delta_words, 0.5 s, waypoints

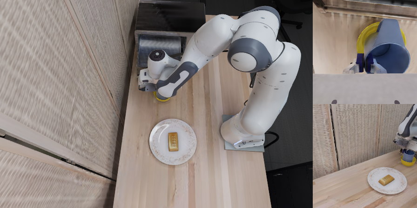R -1 995 557, -1 100 0, 100 1 4, 4. Camera 1084, 0 91 42, 100 0 0

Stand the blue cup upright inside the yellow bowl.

R down 3 tipnear 1 open 30
